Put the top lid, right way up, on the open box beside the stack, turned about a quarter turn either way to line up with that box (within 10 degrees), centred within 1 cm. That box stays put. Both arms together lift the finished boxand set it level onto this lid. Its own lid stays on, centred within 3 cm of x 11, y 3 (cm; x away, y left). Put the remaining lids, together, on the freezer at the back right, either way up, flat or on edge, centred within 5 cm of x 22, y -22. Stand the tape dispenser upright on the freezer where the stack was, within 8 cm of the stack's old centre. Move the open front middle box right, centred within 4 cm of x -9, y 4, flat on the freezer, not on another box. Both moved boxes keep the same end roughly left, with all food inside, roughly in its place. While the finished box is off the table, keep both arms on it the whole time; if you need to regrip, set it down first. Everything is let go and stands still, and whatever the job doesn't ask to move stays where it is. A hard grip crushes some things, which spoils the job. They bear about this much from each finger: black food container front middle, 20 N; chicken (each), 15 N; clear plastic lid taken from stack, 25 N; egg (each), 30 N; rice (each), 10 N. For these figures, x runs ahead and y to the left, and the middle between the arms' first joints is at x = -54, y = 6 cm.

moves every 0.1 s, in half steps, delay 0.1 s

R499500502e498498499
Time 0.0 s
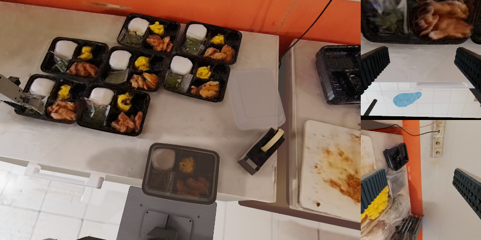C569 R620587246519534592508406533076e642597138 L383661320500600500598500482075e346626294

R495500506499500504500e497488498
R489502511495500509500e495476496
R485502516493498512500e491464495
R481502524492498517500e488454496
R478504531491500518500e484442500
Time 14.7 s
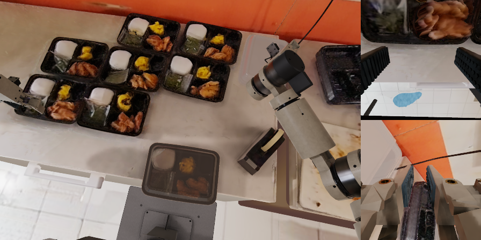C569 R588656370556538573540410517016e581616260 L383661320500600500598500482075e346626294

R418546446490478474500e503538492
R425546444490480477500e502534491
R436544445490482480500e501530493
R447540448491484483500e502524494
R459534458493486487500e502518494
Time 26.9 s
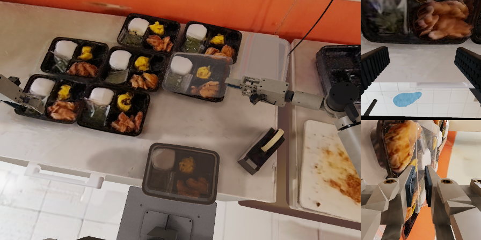C569 R541670348419536547465407510012e616625249 L383661320500600500598500482075e346626294

R506526499499500492500
R503516500499500494500
R501514498496500492506
R501518498495500486506
R507512498499500492505
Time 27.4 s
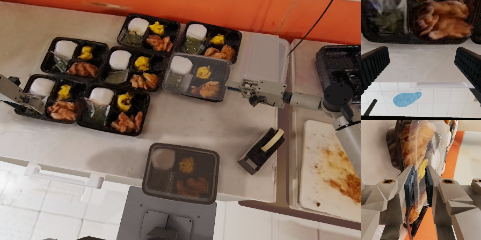C569 R542675348423544546457411513016e616624250 L383661320500600500598500482075e346626294

R512508497
R519502495
R523494493
R517494495
R506484499500500500510
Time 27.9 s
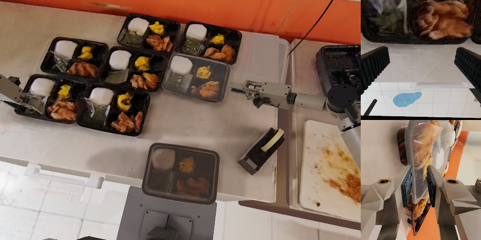C569 R546675347423544546456411512017e618621249 L383661320500600500598500482075e346626294

R499470502498500499510
R493438505498500496531
R487412507499500494526
R484404508499500494540
R484402508499498494527
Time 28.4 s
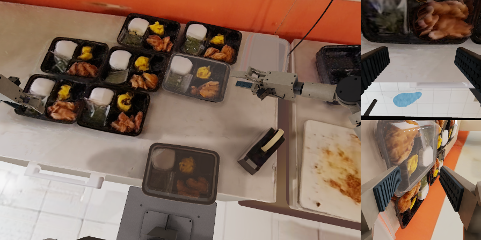C569 R544657348425548545453413514058e620612250 L383661320500600500598500482075e346626294

R491444505501498496517
R498486503
hold
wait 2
R498500496e501500498
R488500486496498499500e501496498
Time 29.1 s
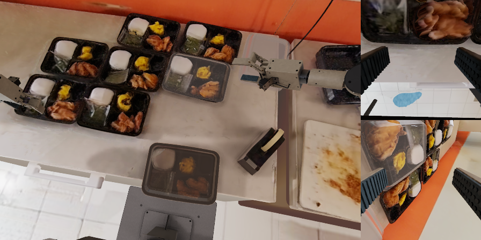C569 R542650348425549545452414514075e619605251 L383661320500600500598500482075e346626294

R481502472490494497500e497490500
R472502458487492495500e496486502
R468504447485492490500e496480502
R468508437480490487500e493476502
R470512428475490483500e489474504
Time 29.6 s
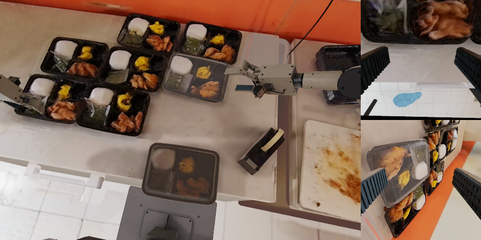C569 R535652335426560531444420522075e618601251 L383661320500600500598500482075e346626294

R476514423476494479500e492470501
R487518419477496474500e493466499
R501522417477498471500e492466501
R513522419477502467500e490464500
R526522424481506462500e488462499
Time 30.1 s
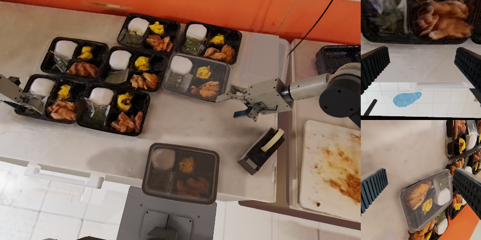C569 R534658313445582513426444538075e616592251 L383661320500600500598500482075e346626294

R537518433484510462500e488464499
R550516440488512460500e488462496
R558512449494516459500e488462496
R563506455498518460500e489464494
R566500465502518461500e489466494
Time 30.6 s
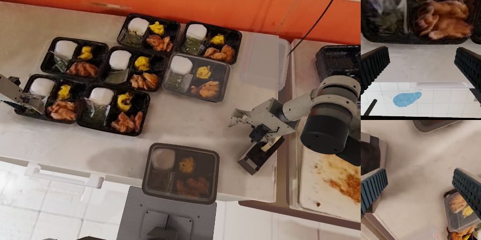C569 R548662297481598509418479553075e613582250 L383661320500600500598500482075e346626294

R565494472506518464500e487470495
R562490480507518468500e489472494
R554488486508518473500e489476494
R549486490510516477500e492478494
R539486492509512482500e494482495
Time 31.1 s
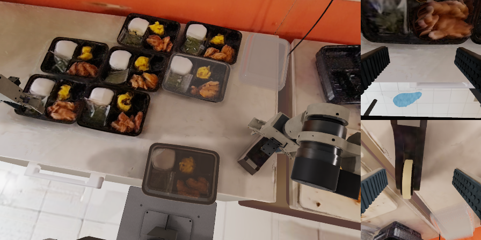C569 R565659292512598517425498567075e611575248 L383661320500600500598500482075e346626294

R527488495505508487500e495488496
R514494498503504492500e497494498
R506498499e501498498
hold
hold
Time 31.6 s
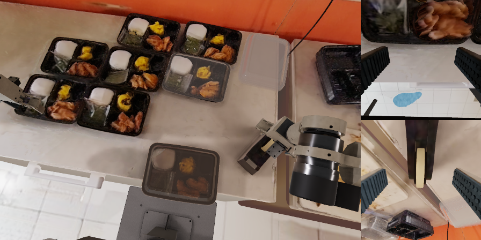C569 R568657291519596519428500569075e610574248 L383661320500600500598500482075e346626294

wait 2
R500512503
R502524504
R503528502500502500500
R502528501
R502528501
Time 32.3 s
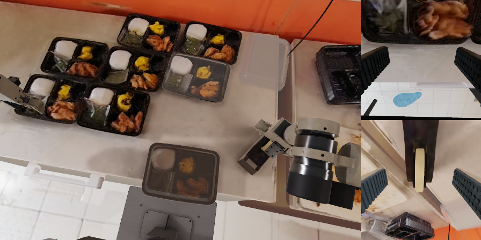C569 R569663292519596519429500570075e610576249 L383661320500600500598500482075e346626294

R503528502
R502522501500502500500
R500522500
R500528500
R501530498
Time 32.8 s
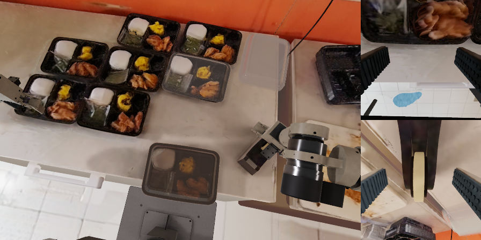C569 R569669292519596519429500571075e610580250 L383661320500600500598500482075e346626294

R501528498
R500528500
R500522500
R501522498
R500526500
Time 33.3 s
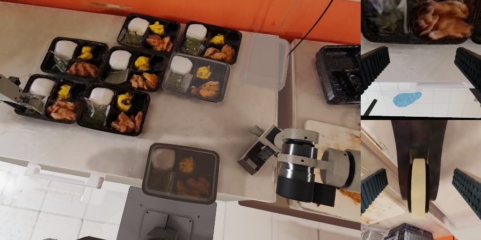C569 R569676293519596519429500571075e610584252 L383661320500600500598500482075e346626294

R500526500
R501522498
R501520498
R500518500
R500516500
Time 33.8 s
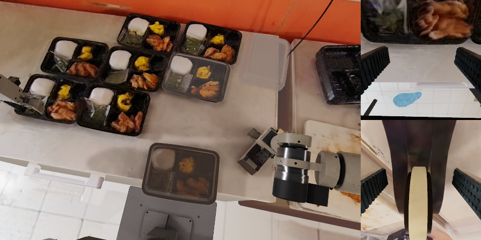C569 R569682293519596519429500571075e610587253 L383661320500600500598500482075e346626294

R498514499
R498514499
R501512498
R501510498
R500504500500500500465
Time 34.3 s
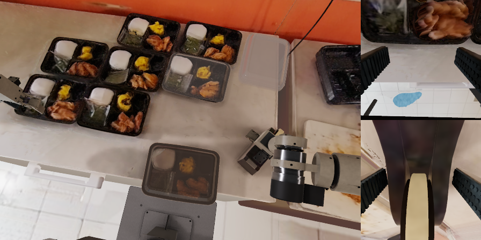C569 R569685292519596519429500571075e610589253 L383661320500600500598500482075e346626294

R500502500500500500465
R500500500500500500473
R500500500500500500475
R498498499500500500475
R500498500500500500475
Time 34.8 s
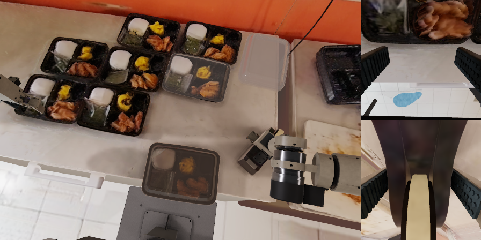C569 R569685292519596519429500571066e610588253 L383661320500600500598500482075e346626294

R500480500
R500462500
R499474502
R499494502
hold
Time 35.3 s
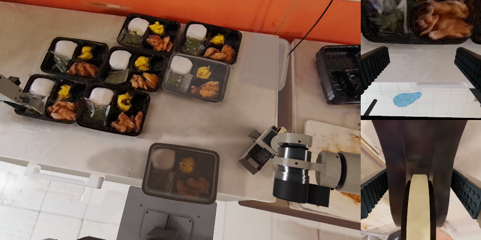C569 R569680292519596519429500571066e610586253 L383661320500600500598500482075e346626294

hold
R501500511500496500490
R504500524500490500490
R503500528500488500490
R503500528500488500490
R502500527500488500490
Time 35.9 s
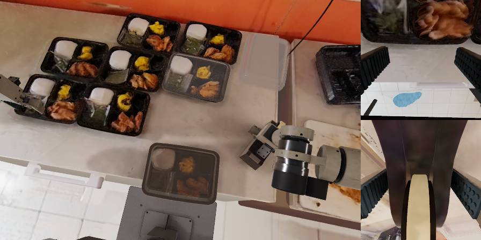C569 R570680298517596521424500564066e610587253 L383661320500600500598500482075e346626294

R503500522500492500490
R503500522500492500490
R503500525500488500490
R503500528500488500490
R503500528500490500490
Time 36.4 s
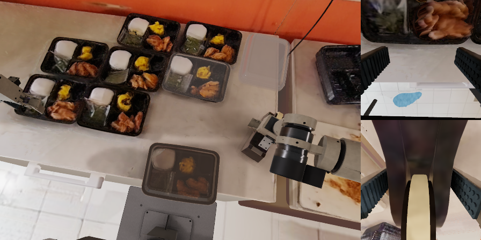C569 R571680305515596522418500557066e610588253 L383661320500600500598500482075e346626294

R502502527500488500490
R503502522500490500490
R503500522500490500490
R503500525500488500490
R503500528500490500490
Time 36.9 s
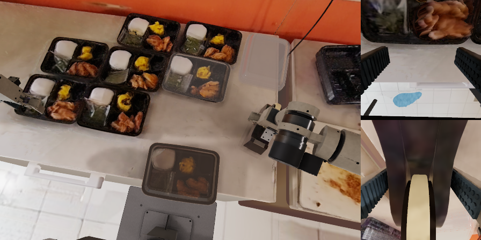C569 R571680312513596524412500548066e609590254 L383661320500600500598500482075e346626294

R503500528500490500490
R502500527500488500490
R501500521500490500490
R503500522499490502490
R503500525499488502490
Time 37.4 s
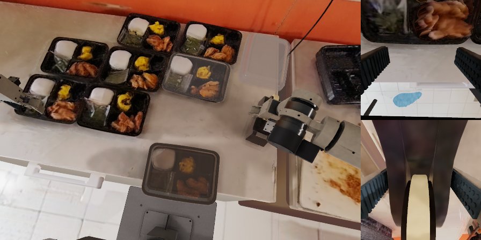C569 R572680319510596525408500538066e607591255 L383661320500600500598500482075e346626294

R502502527500490500490
R502502527500490500490
R502500527500488500490
R503500522500490500490
R503502522500490500490
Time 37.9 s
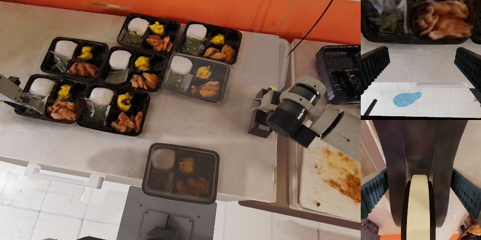C569 R573680326508596525404500529066e605593256 L383661320500600500598500482075e346626294

R503504525500490500490
R500504516
R499510504
R500516503500498500490
R500516503
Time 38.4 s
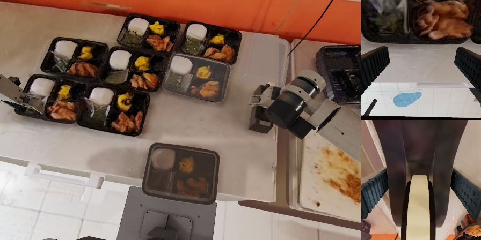C569 R573682329506596526403500524066e603595257 L383661320500600500598500482075e346626294

R500514500
R500508500500498500514
R500504500500500500510
R500500500500500500509
hold
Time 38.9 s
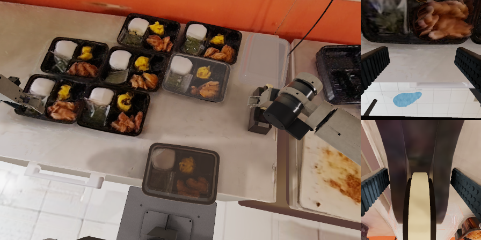C569 R573684330506596526403500524074e603595257 L383661320500600500598500482075e346626294

hold
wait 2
R500454500
R500408500
R500392503
R500392503
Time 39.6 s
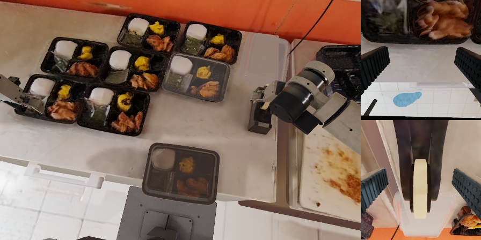C569 R574669329506597525403500524075e602589256 L383661320500600500598500482075e346626294

R499412502502500501491
R498436503503500500491
R499442502501500498482
R499442502500500500487
R499466502500500500492
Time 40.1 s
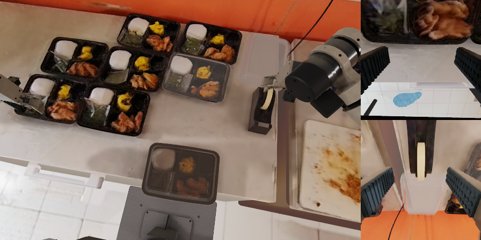C569 R574649330507596526403500524056e600580254 L383661320500600500598500482075e346626294

R499492502
hold
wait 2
L522510492497504495500e507508501
L580536469482514481500e526528500
L649562436467526464500e550552498
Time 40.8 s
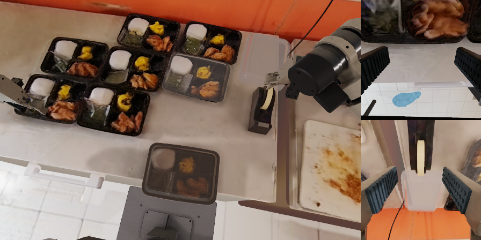C569 R573648330507596526403500524055e599578254 L392665317507600494597492477075e350631293

L701566399457530448500e567572492
L730548365447528438500e580584482
L732514349441524436500e588584472
L714480350443518437500e586576465
L678456370448510444500e575566460
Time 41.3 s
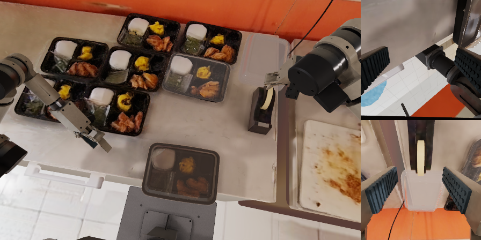C569 R573648330507596526403500524055e599578254 L451672282550566445567430477075e367648289

L630450406456504458500e558548464
L575464447474502477500e537526478
L525488481491500493500e515510491
L502500497
hold
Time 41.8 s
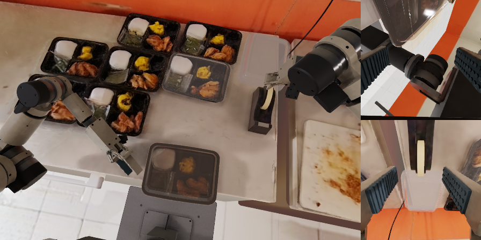C569 R573648330507596526403500524055e599578254 L469665269560542432551415492075e378656283

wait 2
R496504499500498503500e507500498
R484516495500492510500e521504496
R470530489499484517500e537508491
R455542480500476526500e551512487
R443548463500474533500e564514479
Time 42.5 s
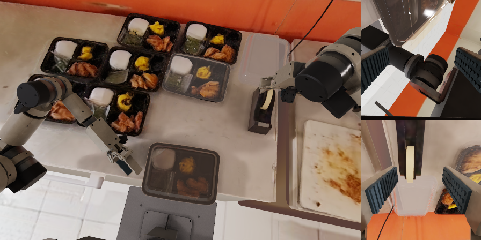C569 R566654327490596526401487511055e607580251 L469665269560542432551414492075e377657283

R433550440498476539500e572518473
R428546420495478542500e574520467
R425538401493480548500e579522458
R428524388492486552500e579522450
R434510383489496553500e576522445
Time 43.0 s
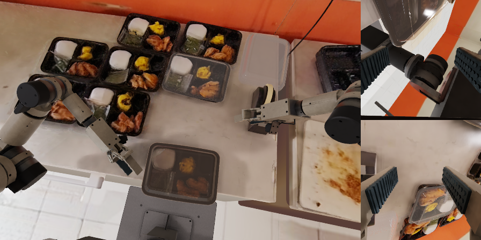C569 R544665304445582516416445494055e626585242 L469665269560542432551414492075e377657283

R445496386487502549500e567522443
R455486396488506544500e559520444
R464480413489510540500e549516447
R476480430488512531500e537512456
R485482450491510521500e527508465
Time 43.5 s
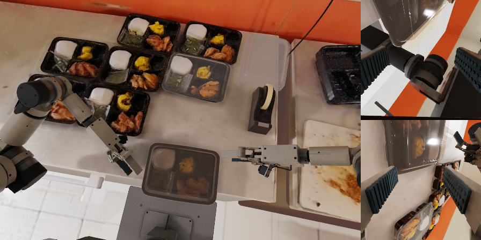C569 R532661279418556514445417506055e640590229 L469665269560542432551414492075e377657283

R494490472496506512500e516504480
R497496490e506502492
hold
hold
hold
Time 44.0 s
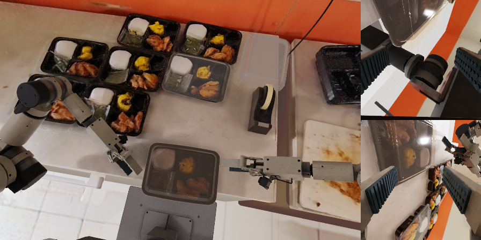C569 R531659275416552515449414508055e643591226 L469665269560542432551414492075e378657283

hold
R498512499 L502508501500500500479
R497524500 L503514500500500500479
R497528500 L503516500500502500485
R496528499 L503518500
R496528499 L503518500
